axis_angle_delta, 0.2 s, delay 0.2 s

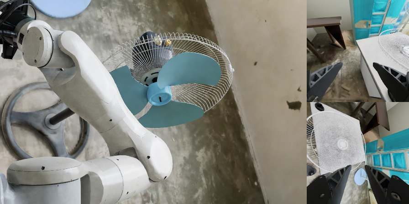R 438 -206 297, 62 26 -75, 78 -10 61, 38. L 459 318 120, 80 -19 -57, -25 -97 -3, 82. Camera -20 4 1150, 23 -57 -79, -16 -82 55

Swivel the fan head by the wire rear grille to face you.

right position: -1.8 -3.3 4.7; rotation: -0.67 -0.06 0.74 18.3; gripper: 3.7
